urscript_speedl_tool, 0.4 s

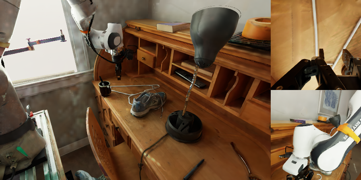R -110 451 894, 2 100 3, 0 3 -100, 34. Camera 547, 0 53 85, 100 0 0

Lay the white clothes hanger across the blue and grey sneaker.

speedl(in_tool([0.023, -0.025, 0.029, -0.01, 0.01, -0.07]), a=5)
rq_move(152)
